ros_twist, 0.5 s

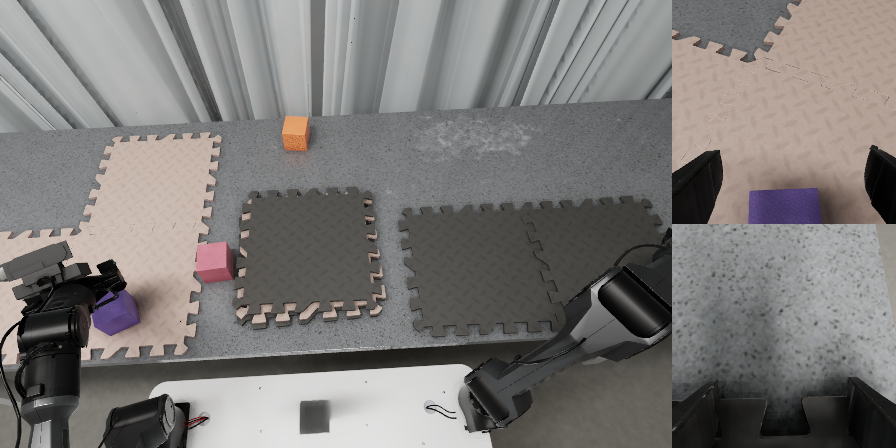R 167 -770 19, -1 -62 -78, -100 2 0, 72. L 220 395 152, 72 29 -63, 37 -93 0, 87. Camera -104 -34 795, 52 -2 -85, -7 -100 -2

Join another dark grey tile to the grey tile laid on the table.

right_twist: {linear: {x: 0.000, y: 0.001, z: 0.000}, angular: {x: 0.00, y: 0.00, z: 0.00}}
right_gripper: {position: 0.060}
left_twist: {linear: {x: 0.000, y: 0.000, z: 0.000}, angular: {x: 0.00, y: 0.00, z: 0.00}}
left_gripper: {position: 0.088}
